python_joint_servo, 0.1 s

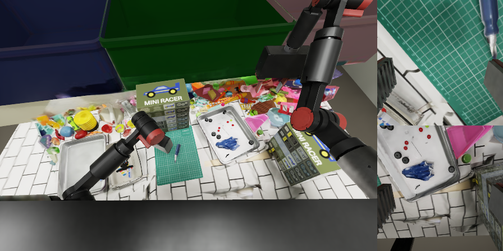R joints 166 -98 -74 -58 -24 131 -13, 549 -302 349, 0 0 -100, 0 -100 0, 70. L joints -101 -105 139 -91 5 103 -21, 428 127 95, 13 -5 -99, -47 -88 -2, 62. Torso joints 650. Base. Head 0 58. Camera 109 -1 792, 53 -1 -85, -1 -100 0
right.servo_j([2.892, -1.707, -1.283, -1.021, -0.417, 2.283, -0.225])
right.gripper.move(0.070)
left.servo_j([-1.764, -1.827, 2.430, -1.595, 0.089, 1.789, -0.375])
left.gripper.move(0.062)
torso.move(0.650)
base.move(0.000, 0.000, 0.000)
head.move(0.000, 1.012)

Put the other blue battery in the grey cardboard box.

left.servo_j([-1.764, -1.743, 2.428, -1.759, 0.015, 1.903, -0.248])
head.move(0.000, 1.009)
